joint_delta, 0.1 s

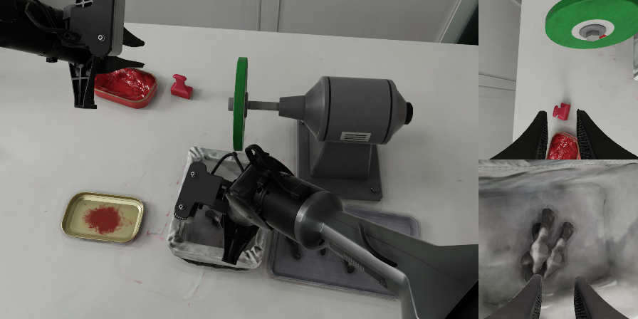R joints 48 108 -72 -12 40 -24, 306 -6 79, 32 14 -94, 94 -20 29, 24. L joints -5 97 -88 -40 56 106, 433 154 276, 48 -53 -70, -83 -3 -55, 22. Camera 1 -38 724, 53 6 -85, 10 -99 0

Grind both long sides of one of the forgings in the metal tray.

R501496485505519495499 L500500500500500500501
